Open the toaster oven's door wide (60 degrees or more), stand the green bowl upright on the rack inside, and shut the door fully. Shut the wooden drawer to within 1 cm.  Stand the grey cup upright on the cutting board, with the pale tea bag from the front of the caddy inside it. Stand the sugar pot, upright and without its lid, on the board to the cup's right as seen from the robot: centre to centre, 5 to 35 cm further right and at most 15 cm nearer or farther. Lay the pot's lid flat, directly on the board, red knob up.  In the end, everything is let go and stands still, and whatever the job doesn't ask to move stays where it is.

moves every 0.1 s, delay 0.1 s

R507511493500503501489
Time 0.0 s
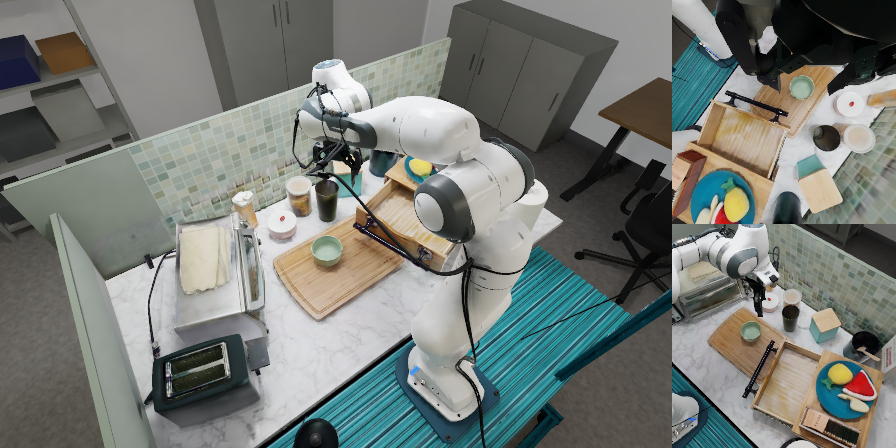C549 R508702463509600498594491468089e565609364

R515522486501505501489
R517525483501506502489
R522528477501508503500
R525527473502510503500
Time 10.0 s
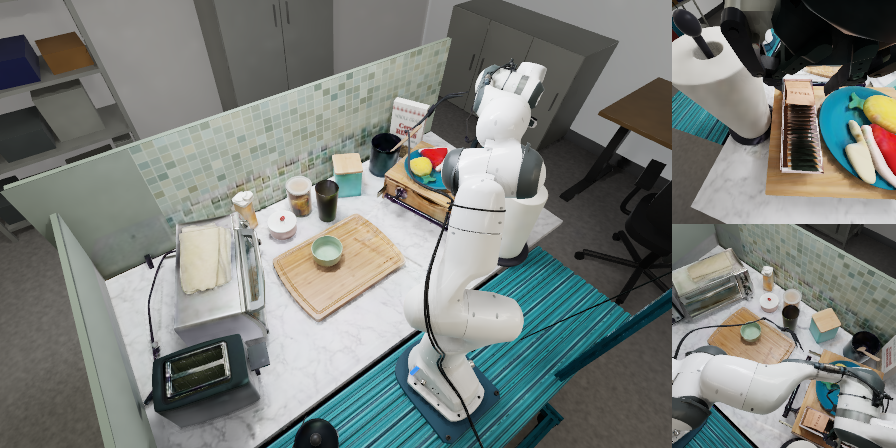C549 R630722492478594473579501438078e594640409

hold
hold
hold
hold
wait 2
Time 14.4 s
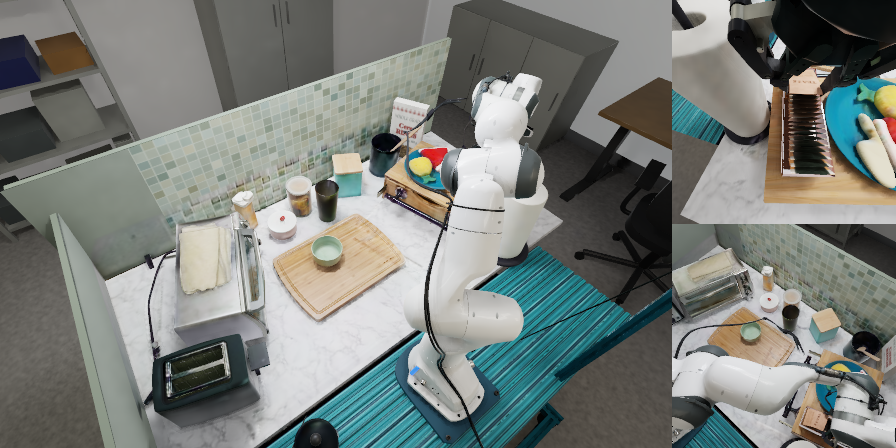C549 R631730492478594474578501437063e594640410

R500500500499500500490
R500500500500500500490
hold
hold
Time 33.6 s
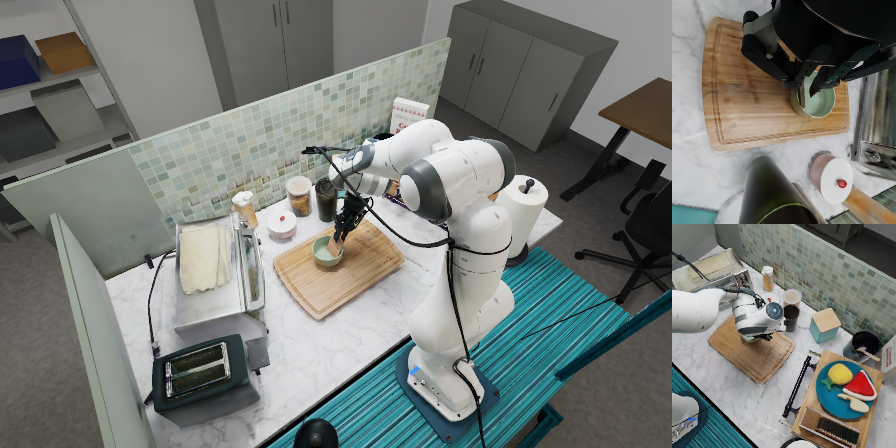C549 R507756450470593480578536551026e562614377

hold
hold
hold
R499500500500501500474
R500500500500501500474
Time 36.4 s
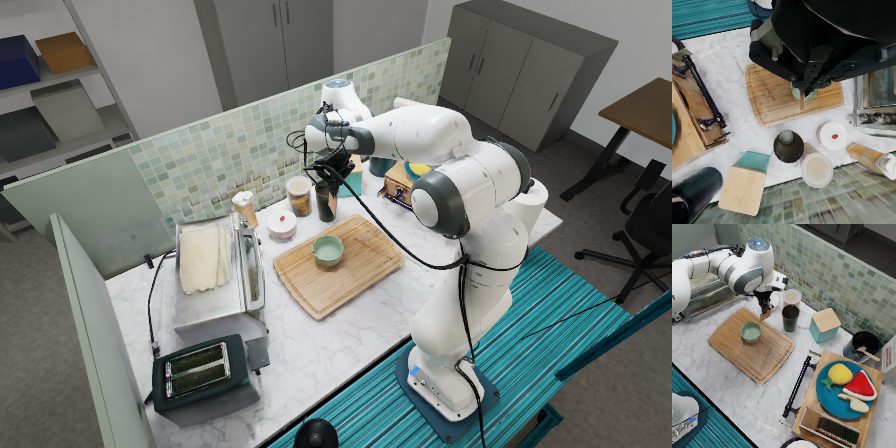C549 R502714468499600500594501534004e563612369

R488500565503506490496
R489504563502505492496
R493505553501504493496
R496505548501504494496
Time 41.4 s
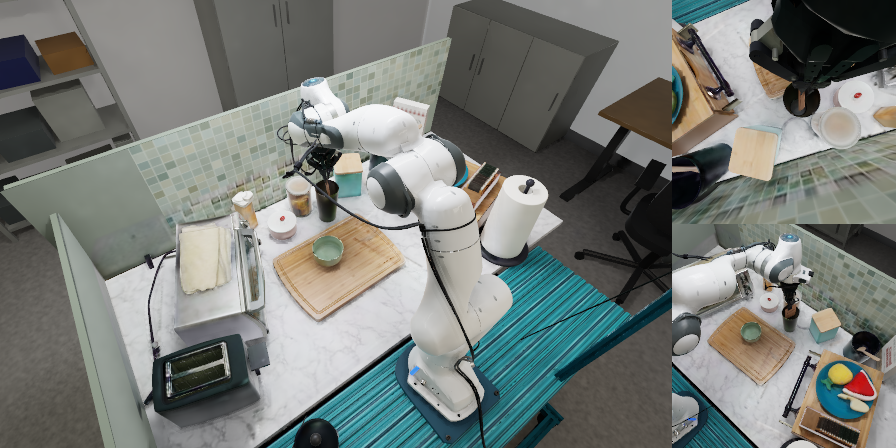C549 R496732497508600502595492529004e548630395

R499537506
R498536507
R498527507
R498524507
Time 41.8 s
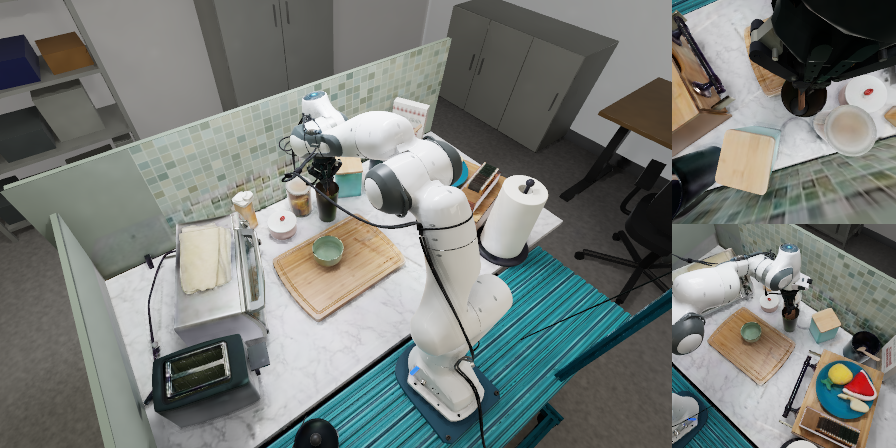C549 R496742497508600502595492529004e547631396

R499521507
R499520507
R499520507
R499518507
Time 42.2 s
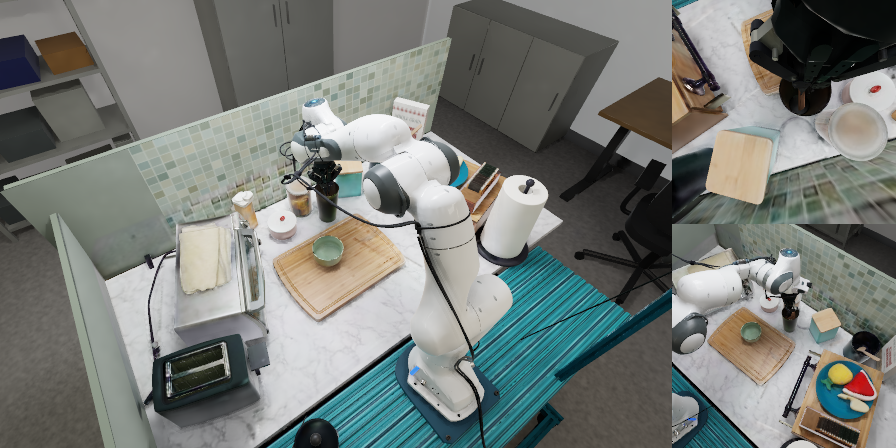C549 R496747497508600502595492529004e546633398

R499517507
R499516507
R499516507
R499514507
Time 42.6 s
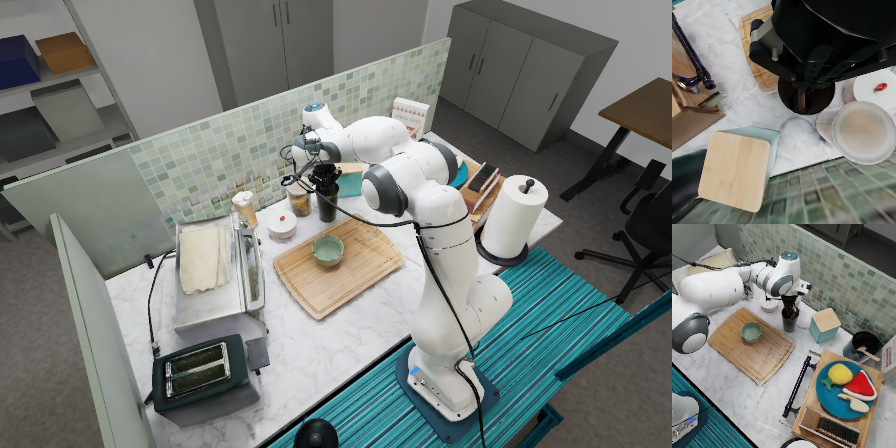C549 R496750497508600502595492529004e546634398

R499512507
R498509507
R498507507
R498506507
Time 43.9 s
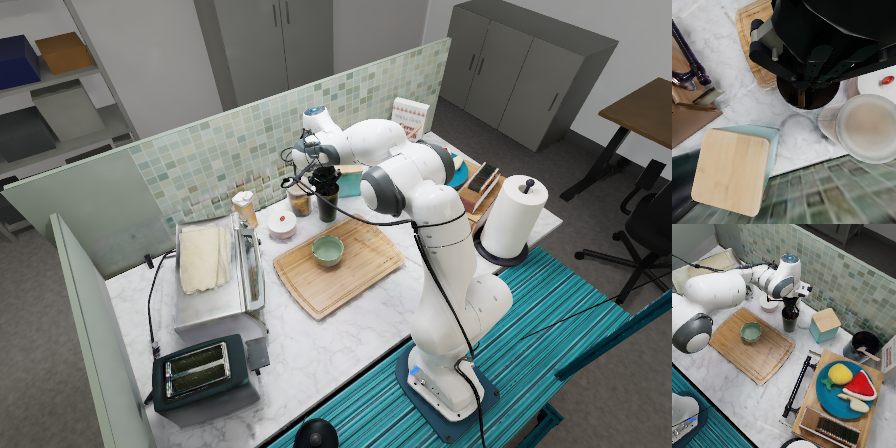C549 R495753499508600503596492528004e545636400

R501500498
R502500498
R502500498
R501500498
hold
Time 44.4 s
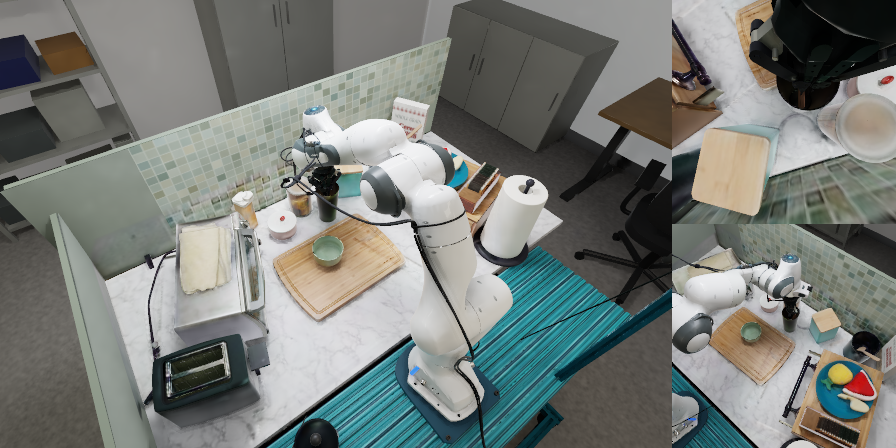C549 R496753499508600502596492528004e545636400

hold
hold
hold
R500499500500500500514
R500499500500500500508
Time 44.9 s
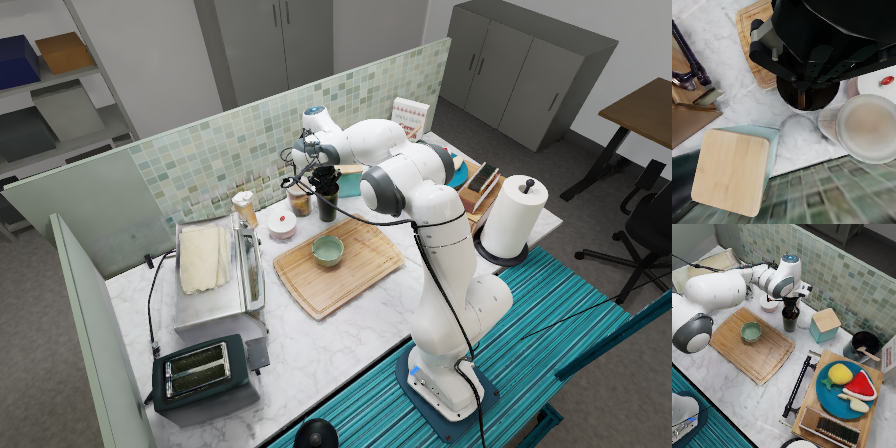C549 R496753498508600502596492528004e545636400

R500500500500500500508
hold
hold
hold
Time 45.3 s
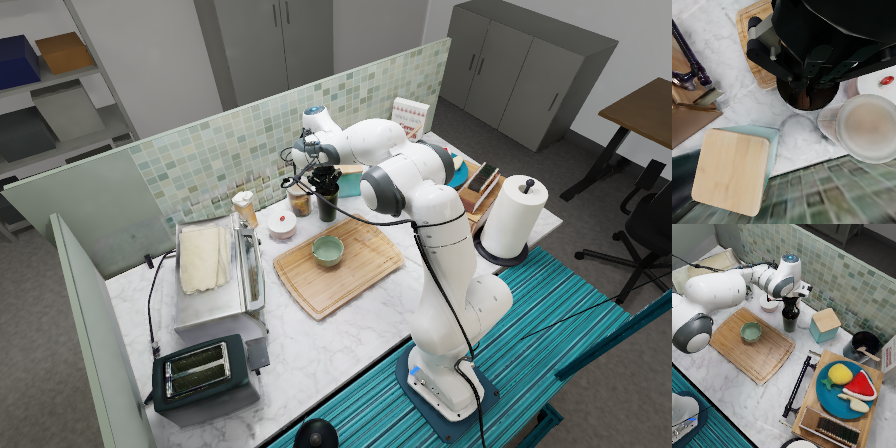C549 R496753498508600502596492528012e545636400

hold
hold
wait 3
R500482500
R500463500
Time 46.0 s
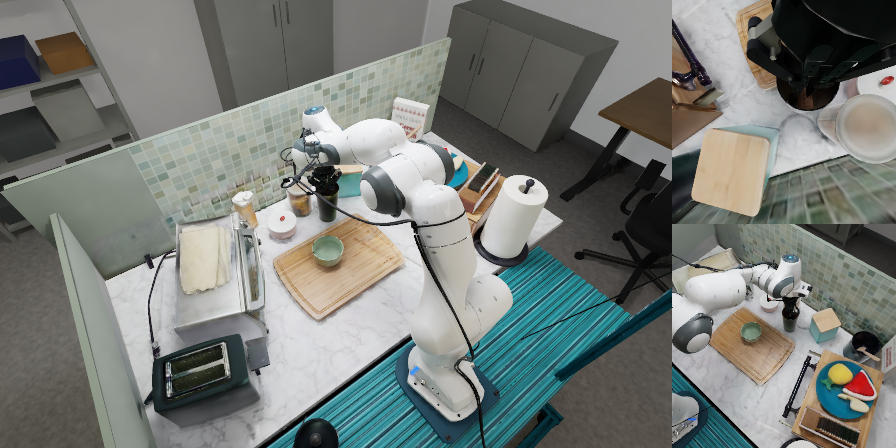C549 R496753498508600502596492528012e545636400

R500440499
R500423497
R493421482
R486426468
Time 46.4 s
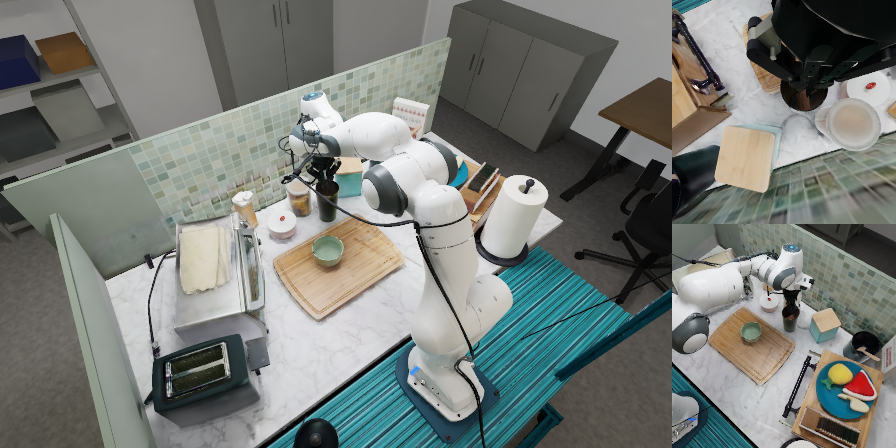C549 R495736499508600502596492527012e546632397

R480450457501499499500
R477472451
R478489448
R486499457
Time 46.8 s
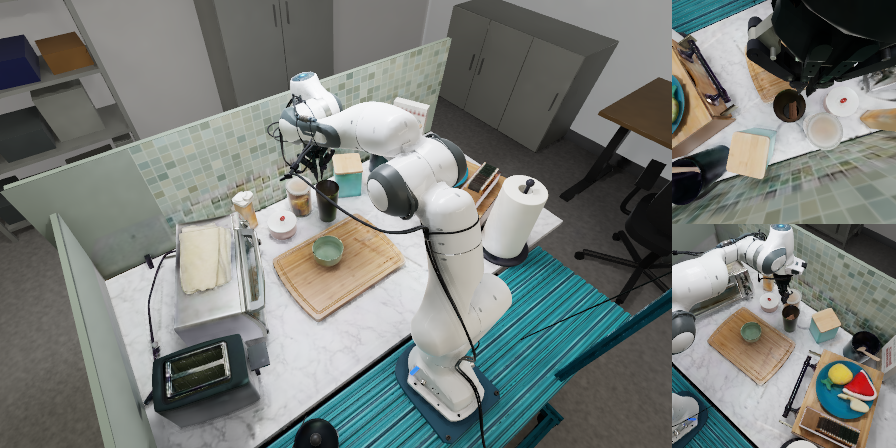C549 R487722488508600502596491528012e548626390

R489500457
R489497458
R486495454
R488495461
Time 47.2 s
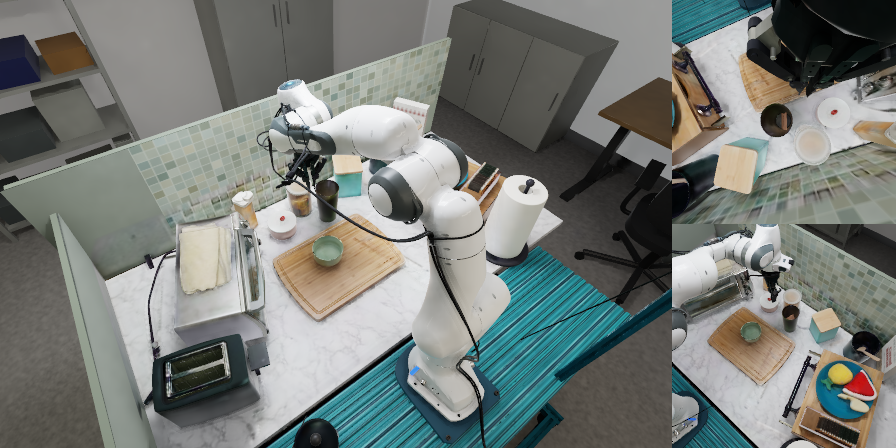C549 R482723477510600501596490528012e547623385

R487494459502499500500
R486495458
R484495455
R488496462
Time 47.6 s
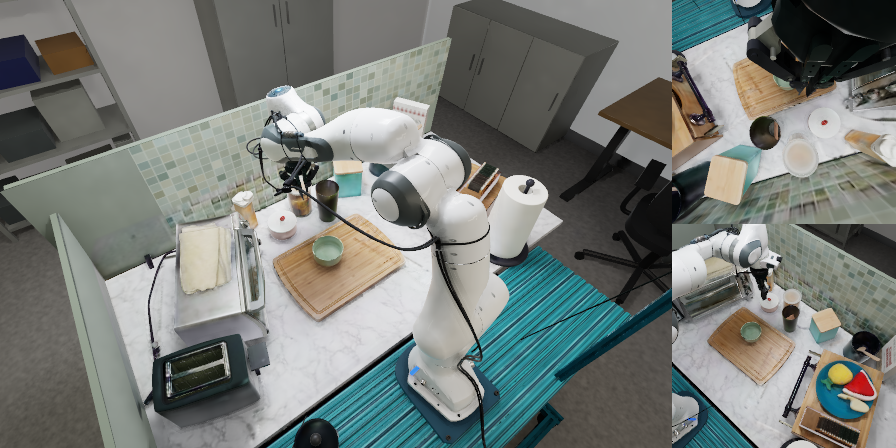C549 R476722466511599501595490528012e548620380

R487496461502500500500
R487495460
R484495455
R488496462
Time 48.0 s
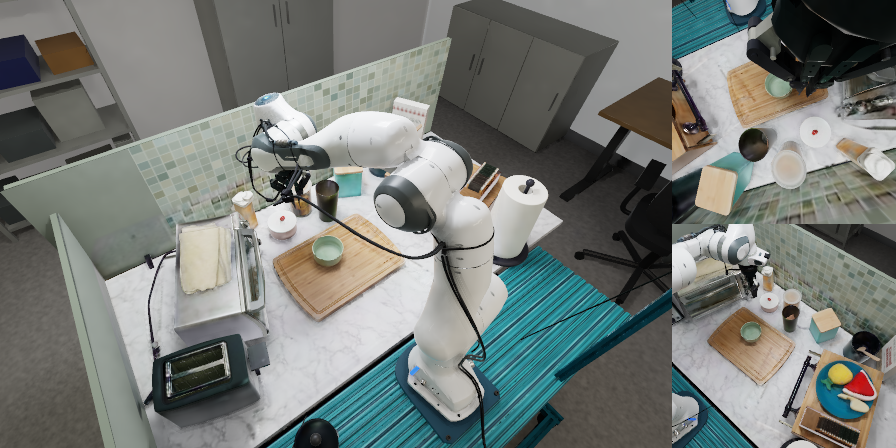C549 R470721456511599501595489528012e548618376

R489496461
R489495460502499500500
R486495456
R490496462
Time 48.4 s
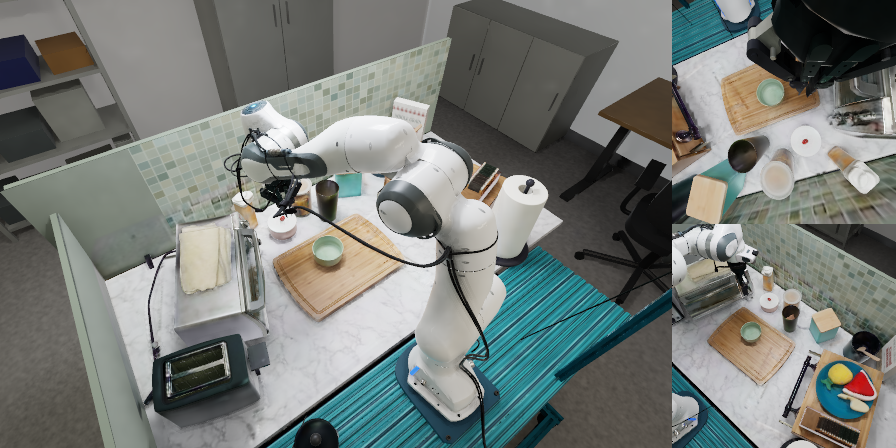C549 R465720445512599502595488528012e548617372

R489495460
R490495459502500499500
R488495456
R491496462
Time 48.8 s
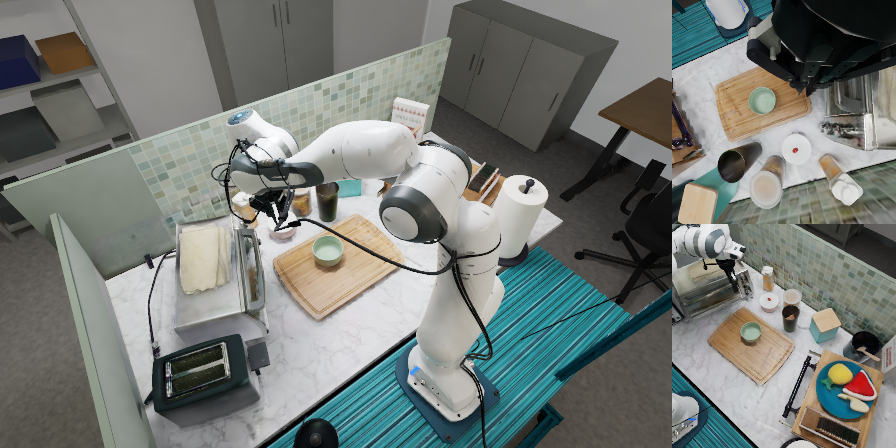C549 R459719434512599503595488528012e547616369

R491496461
R491497460
R489497456
R492497463
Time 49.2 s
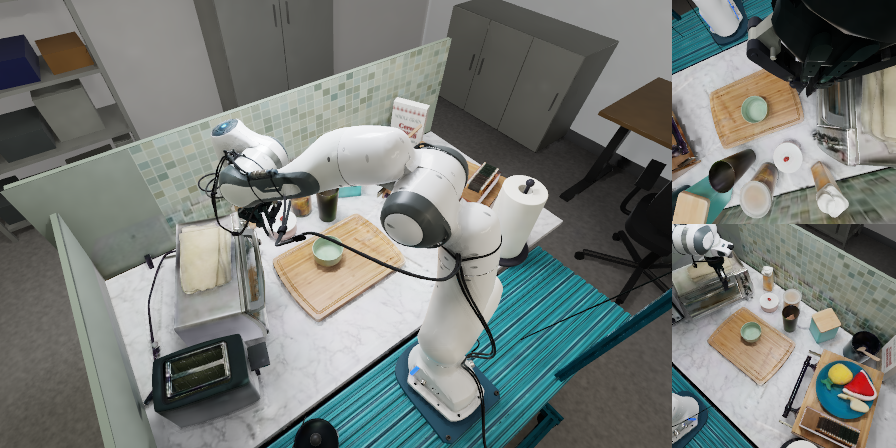C549 R453719424513599503595487528012e546615366

R491498461
R490500460
R489501458
R492501463
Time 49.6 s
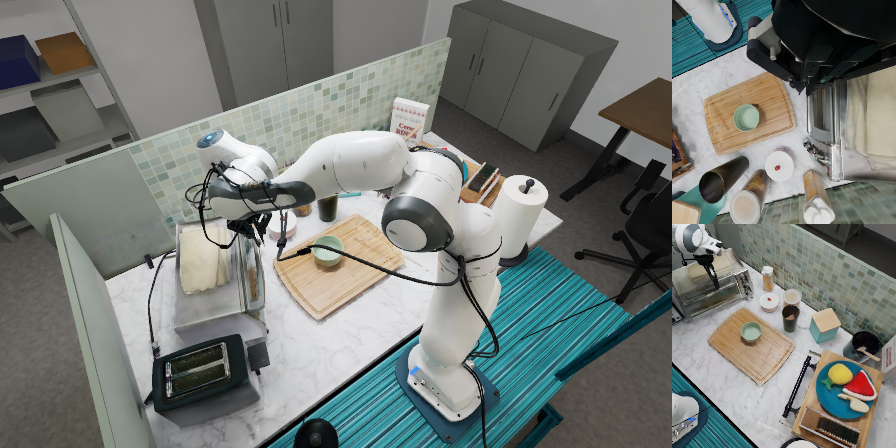C549 R447719413513599504595487528012e545615364

R493502467
R495502472
R497503476
R498503478
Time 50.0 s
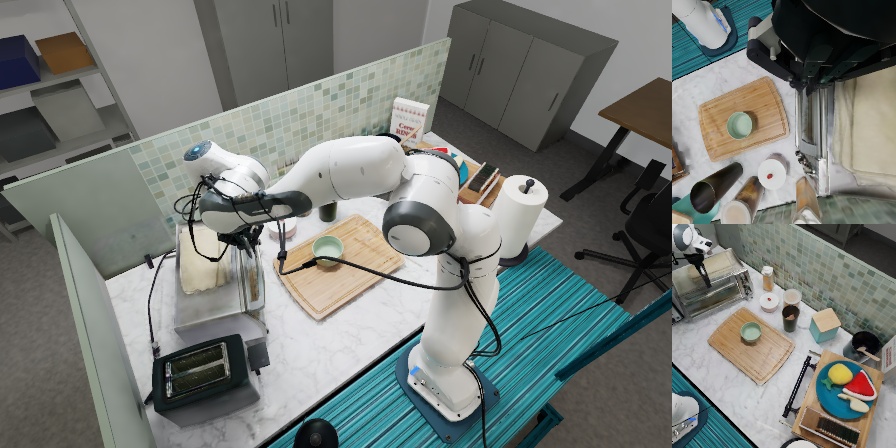C549 R444719405512599504595487528012e544615363

R498503481
R499503484
R499504486
R499504486
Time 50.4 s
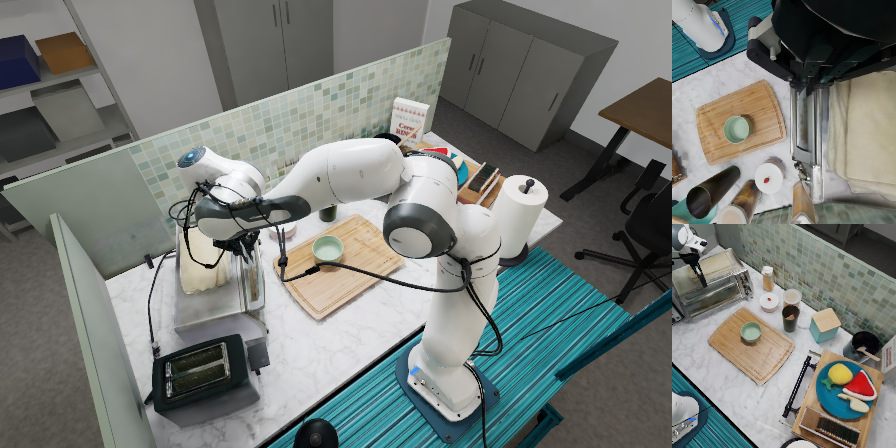C549 R442719401512599504595487528012e544615362

R499505486
R498505486
R500505489
R501504492
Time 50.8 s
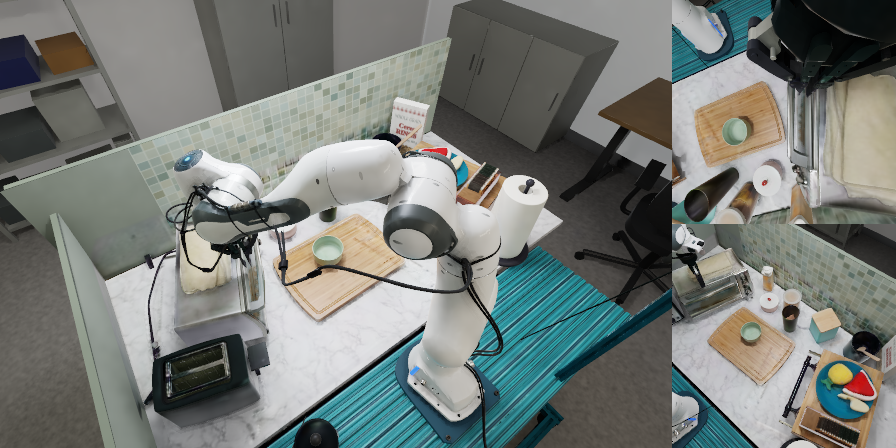C549 R441719398512599504595487528012e544615361

R502504494
R502504495
R502504495
R502504495
R502503496
R501502497
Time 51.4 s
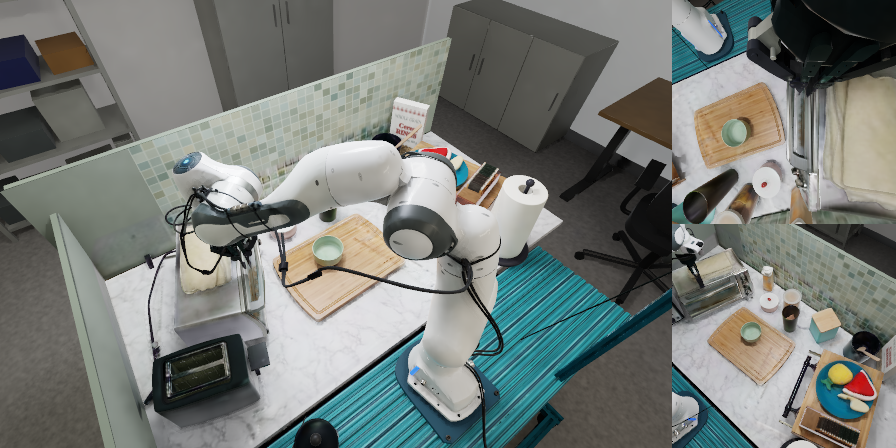C549 R442720397513599504595486528012e544615361

hold
hold
hold
hold
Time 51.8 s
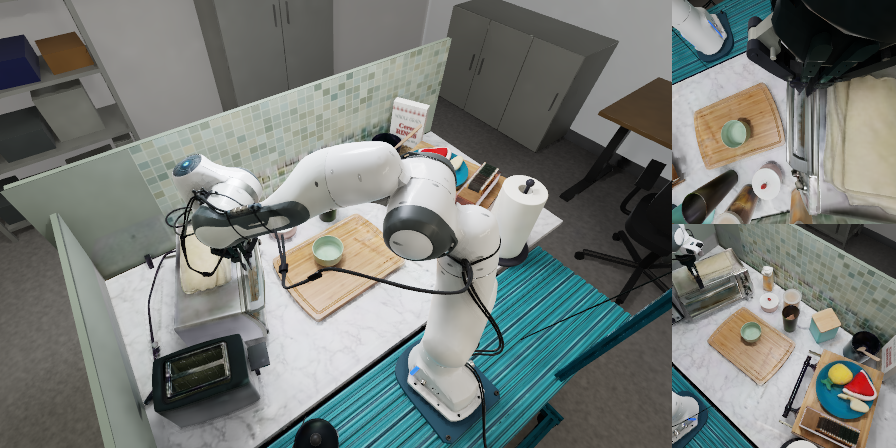C549 R441721397513599504595486528012e543615361

hold
R501498498
R501498498
R501498498
R501499498
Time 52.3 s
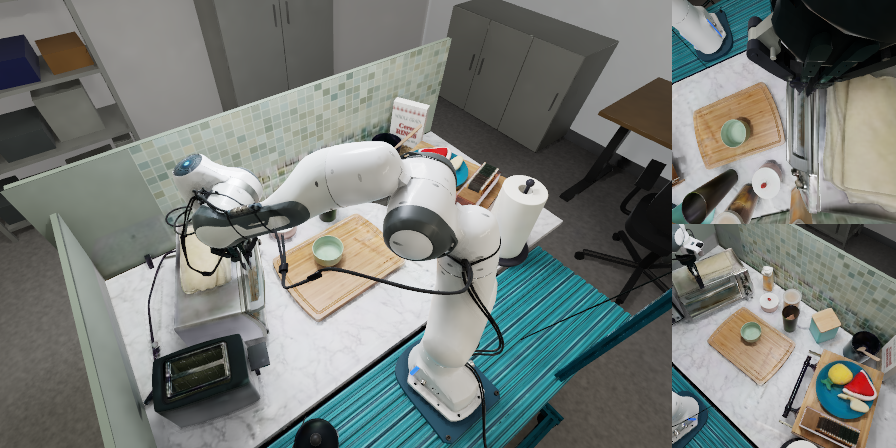C549 R441720397513599504595487528012e544615361

hold
hold
hold
hold
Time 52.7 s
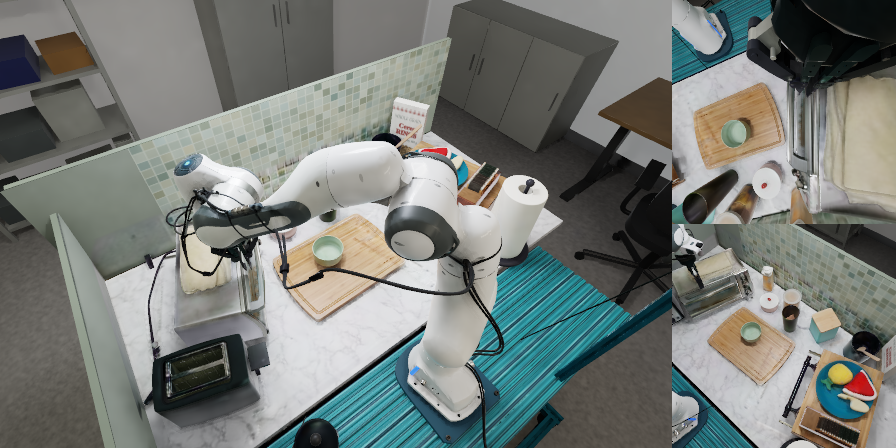C549 R442720397513599504595487528012e544615361

hold
hold
R502507504500500499489
R505514507500500499489
R505522507500500499489
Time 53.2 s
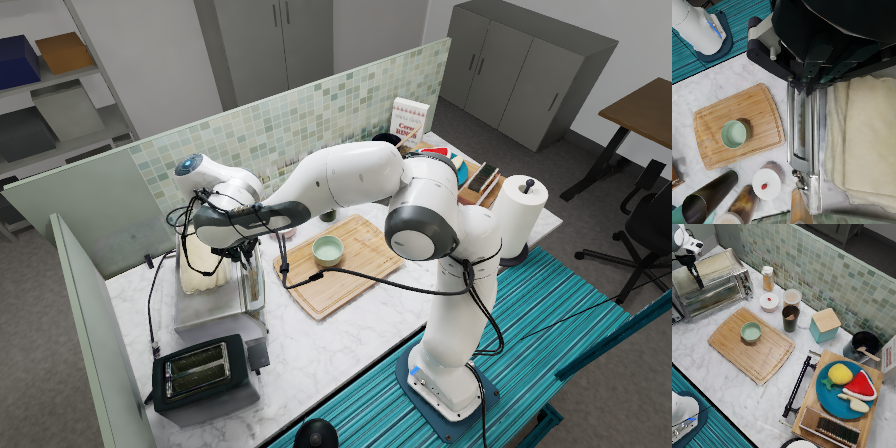C549 R442721397513599504595487528006e544615361

R504527506
R503528504
R501528504
R499521504
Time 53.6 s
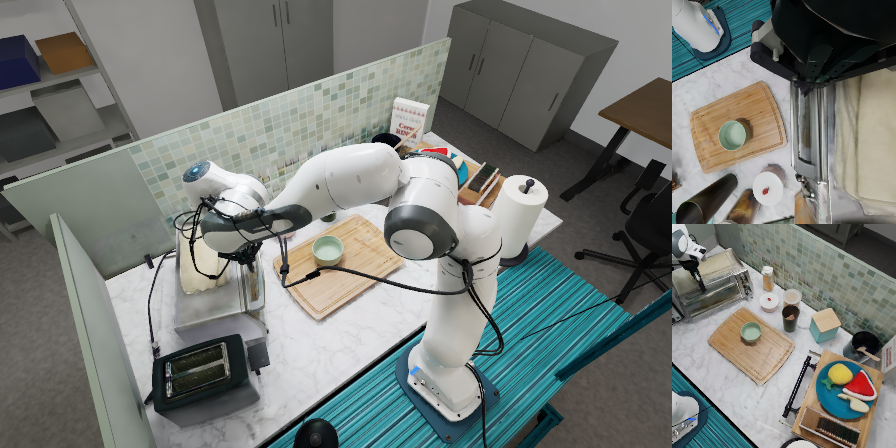C549 R444728398513599504595487527001e544615361

R498514504
R504508506499499503500
R510505508498499506500
R519504510497499510500
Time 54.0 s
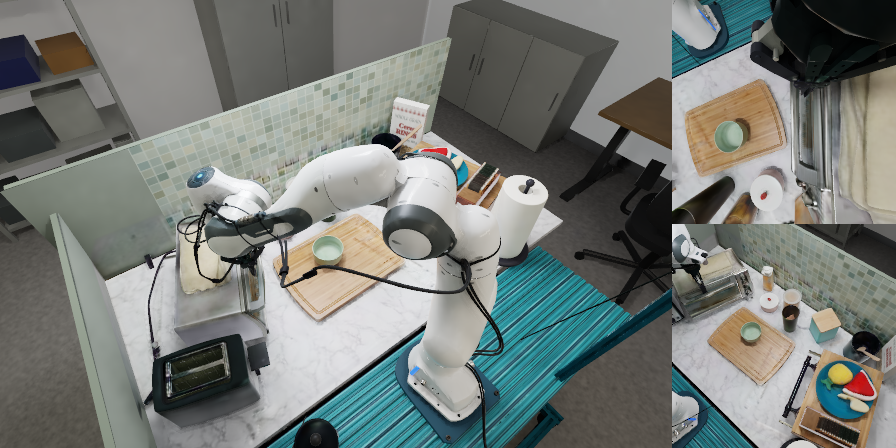C549 R444731398510599503596489526001e545615361

R527501510496498513500
R533500510497498514500
R537500509497498514500
R537503507497498514500
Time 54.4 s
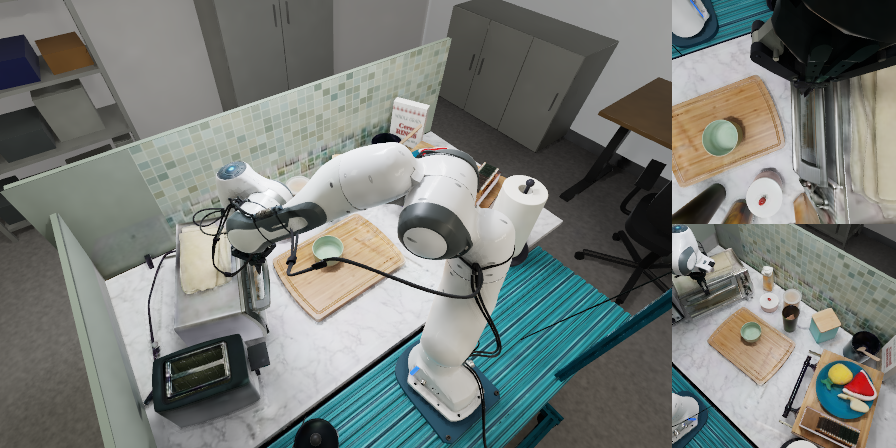C549 R450733401496600498597504526001e553611358

R535504506497497514500
R532507506497497514500
R530508506498497514500
R528509506498497514500
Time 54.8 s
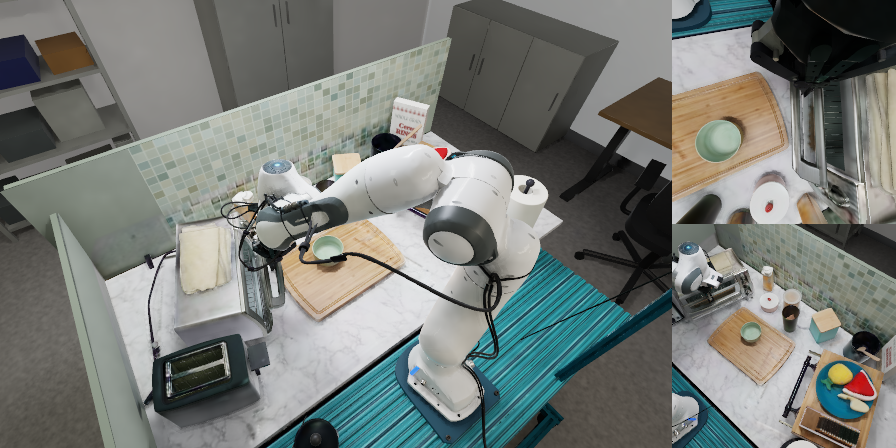C549 R458735404481598493595520525001e563608353

R527510505498497514500
R525511505498497514500
R523511505498497515500
R521511504498497515500
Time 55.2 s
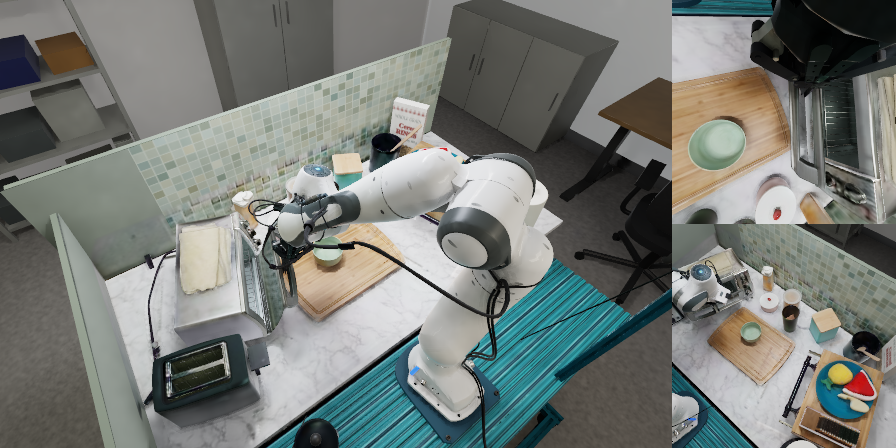C549 R466739406466593489590536523001e568607351

R518511504498497515500
R515512502498497515500
R512511501498497515500
R509512501498497515500
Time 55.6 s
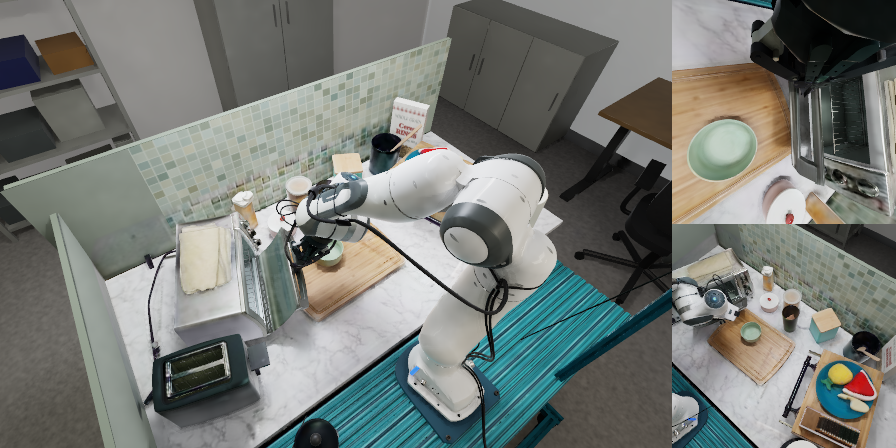C549 R474745408452586486584550521001e570607352

R507514501498496515500
R504516500497496515500
R501518500496495515500
R499520501496495515500
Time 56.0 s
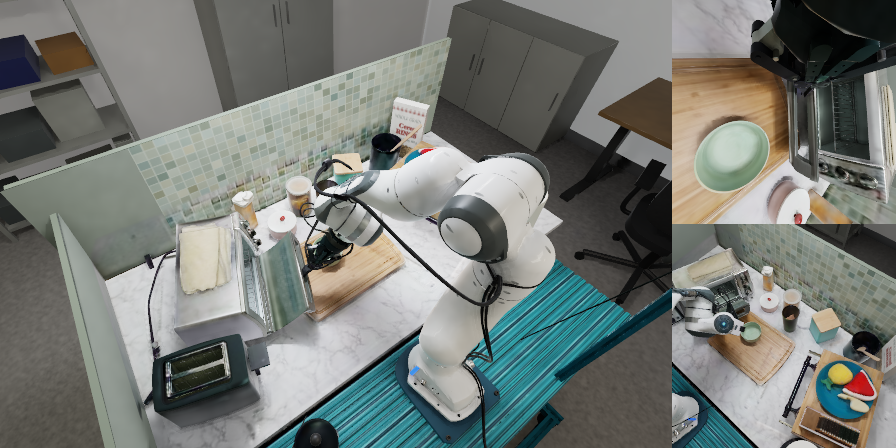C549 R479749408439578485576563519001e569608355

R498521502496495515500
R497522503496496515500
R496522504496496515500
R496521506497496515500
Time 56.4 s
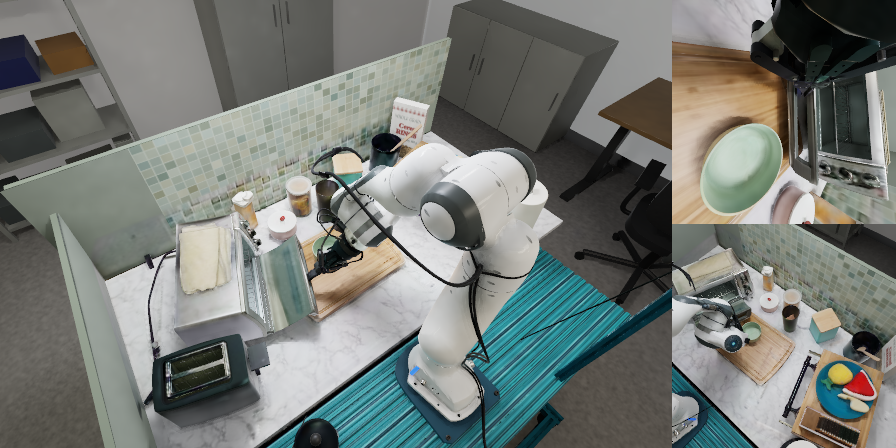C549 R482756408430569481567573517000e565610363

R497520508497496515500
R503515511498497511500
R509510514499497508500
R514496517500497505500
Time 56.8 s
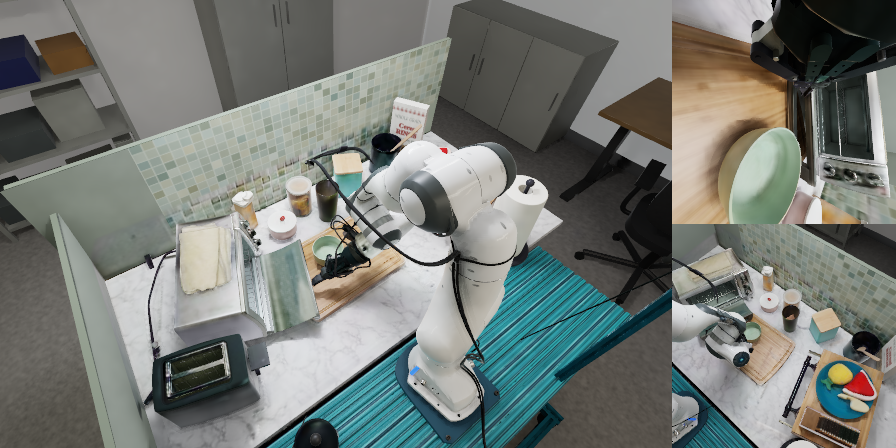C549 R486761409424561479559579514000e560612370

R518484517501497503500
R517471520503496494500
R514459523505496487500
R509453528507497481500
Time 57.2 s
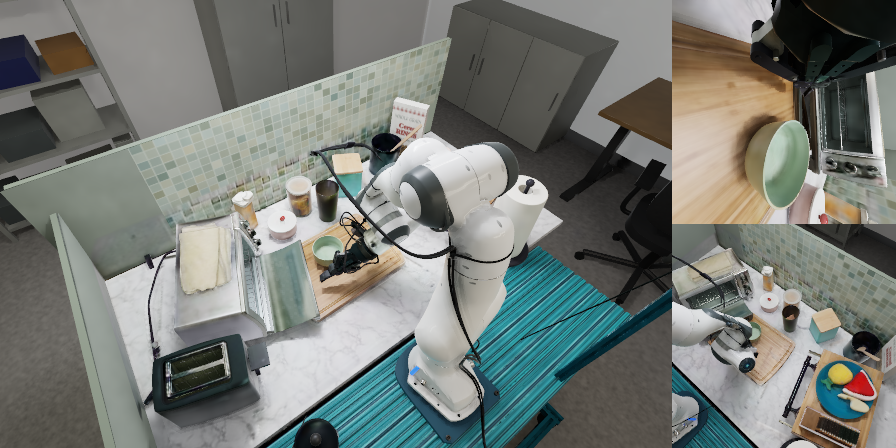C549 R493760414427565478563576516000e564611369

R504451532509498478500
R506464534509498476500
R509478536509498475500
R515495540508498475500
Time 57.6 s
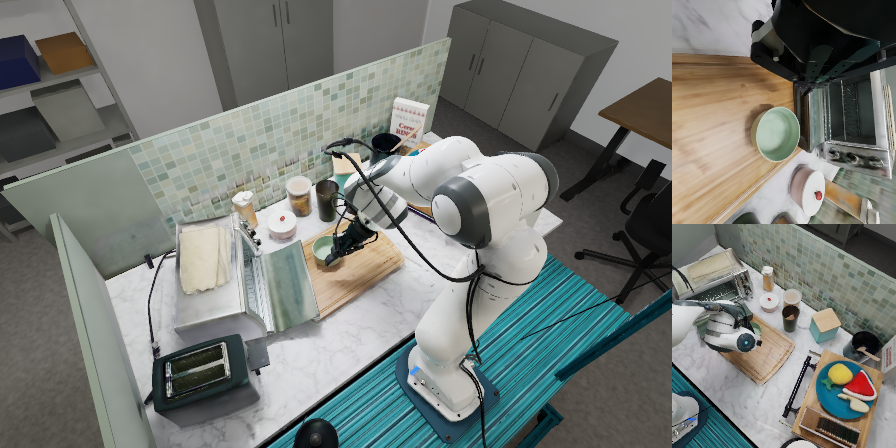C549 R497748423444581484579558521000e572608358

R518506543508498474500
R513509534505498481500
R512511534504498482500
R513513534504498482500
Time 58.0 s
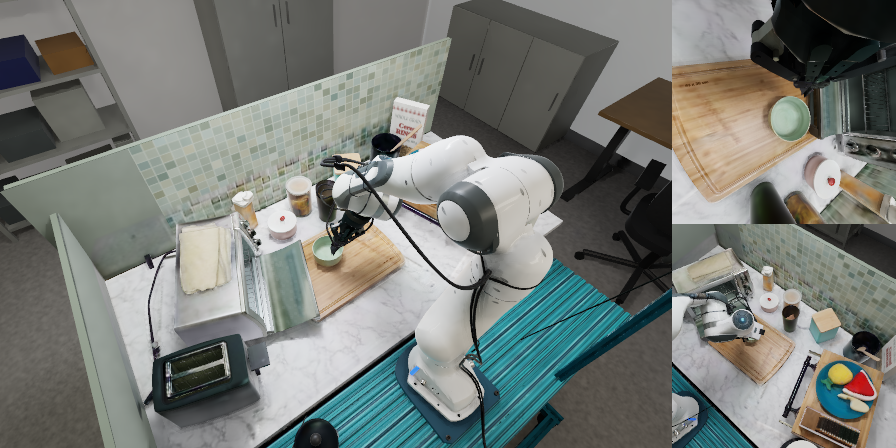C549 R502748431461592490588540525000e573608357

R514514535504498482500
R509512530503499486500
R507511527502498487500
R507510525502498488500
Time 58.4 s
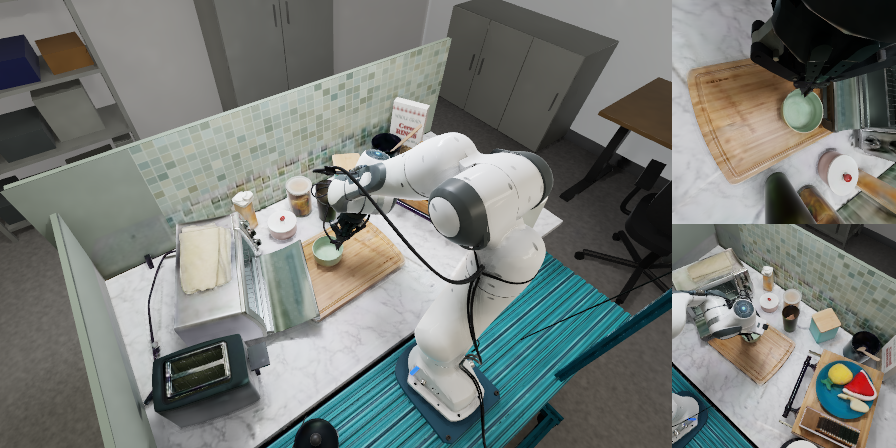C549 R506750437473596493593527526000e570608360

R507508524502498489500
R506507521502498490500
R505507520501498490500
R505507519501499490500
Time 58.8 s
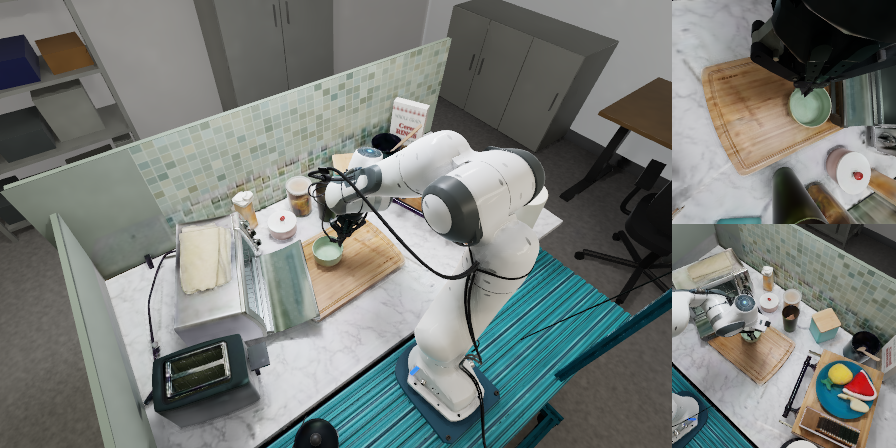C549 R508751441480598496594520527000e568609362

R505507519501499491500
R505507517501499491500
R504506515500498492500
R502505512500498494500
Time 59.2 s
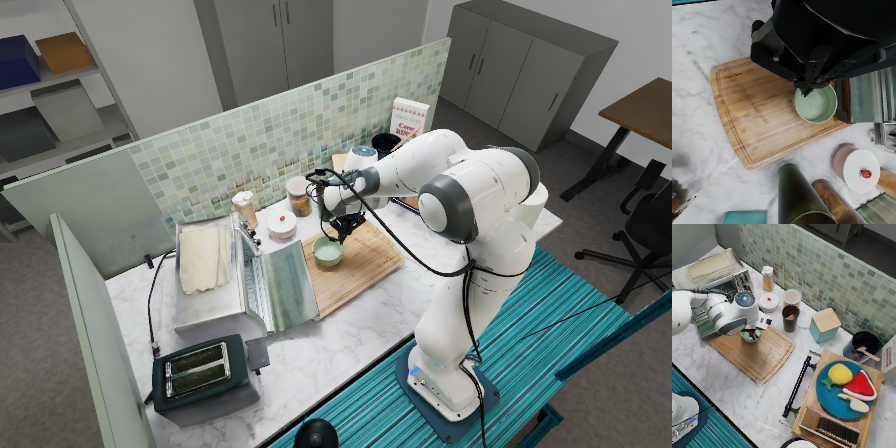C549 R509752444485599497595515526000e567609363

R501504510499498495500
R501504509499498495500
R501503509499498495500
R501503509499498495500
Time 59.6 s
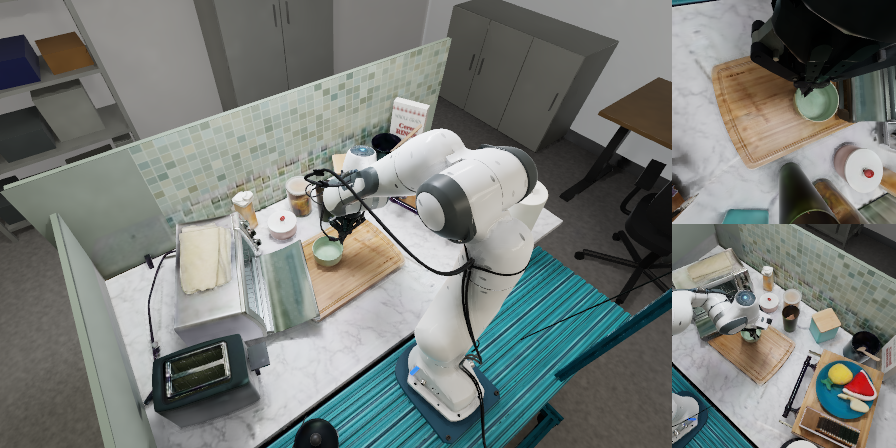C549 R509753445486599498595514527000e566610364

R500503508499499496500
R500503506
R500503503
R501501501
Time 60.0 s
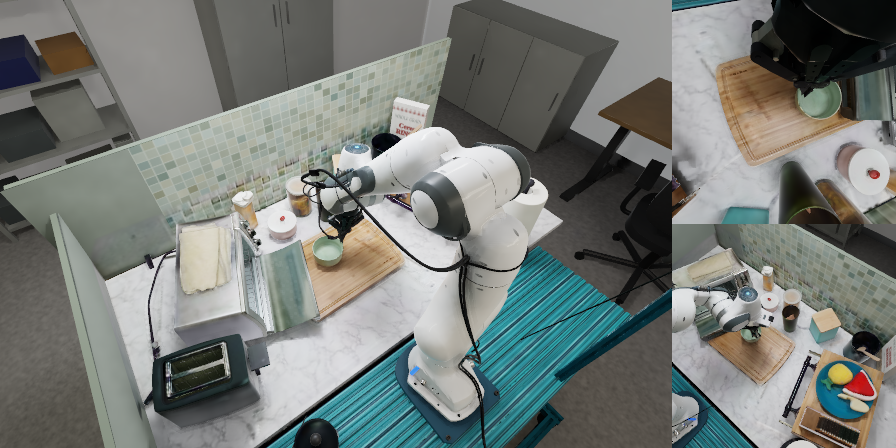C549 R509754447490599496596511528000e564610366

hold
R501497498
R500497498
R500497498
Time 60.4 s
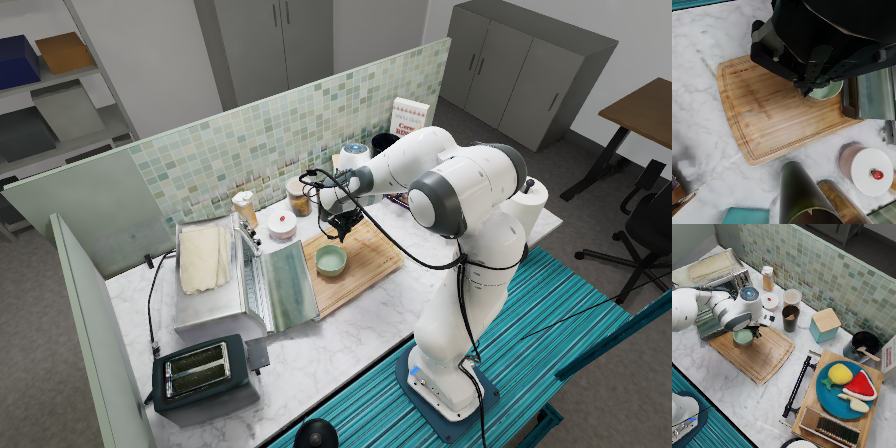C549 R509754447490599496596510528000e563611367

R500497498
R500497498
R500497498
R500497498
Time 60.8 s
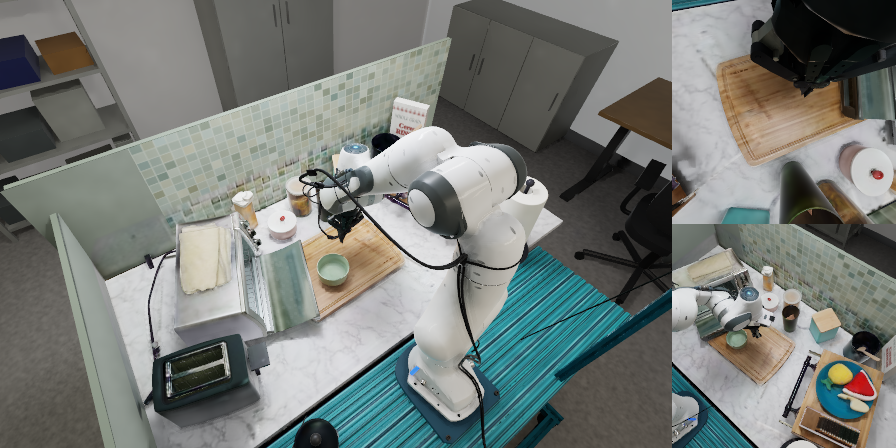C549 R509754447490599496596510528000e563611367

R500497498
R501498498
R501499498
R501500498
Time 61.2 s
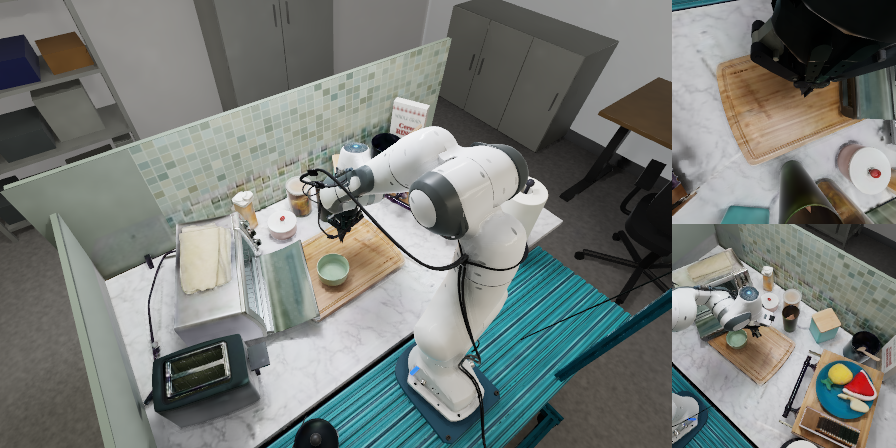C549 R509753447490599497596511528000e564610366

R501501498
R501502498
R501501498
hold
